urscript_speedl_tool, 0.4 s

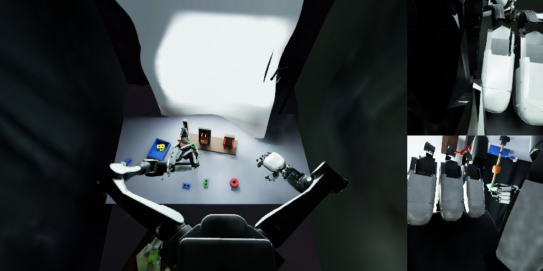R 320 1141 457, -66 73 -19, 49 22 -85, 54, tips 42 116 75, 45 36 81, 22 79 11, 36 77 -2, 48 77 -19. L -54 1030 540, 40 24 88, 91 1 -42, 15, tips 21 -92 79, 21 -50 80, 16 -73 18, 32 -72 8, 49 -71 -4. Camera 1248, 0 86 51, 100 0 0

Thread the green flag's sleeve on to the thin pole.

speedl(in_tool([0.000, 0.000, 0.000, 0.00, 0.00, 0.00]), a=5) # right
rq_move(92) # right
set_thumb([0.000, 0.000, 0.000]) # right
set_index([0.000, 0.000, 0.000]) # right
set_middle([0.000, 0.000, 0.000]) # right
set_ring([0.000, 0.000, 0.000]) # right
set_little([0.000, 0.000, 0.000]) # right
speedl(in_tool([-0.059, -0.001, 0.019, 0.00, 0.00, 0.00]), a=5) # left
rq_move(255) # left
set_thumb([0.000, 0.000, 0.000]) # left
set_index([0.000, 0.000, 0.000]) # left
set_middle([0.000, 0.000, 0.000]) # left
set_ring([0.000, 0.000, 0.000]) # left
set_little([0.000, 0.000, 0.000]) # left
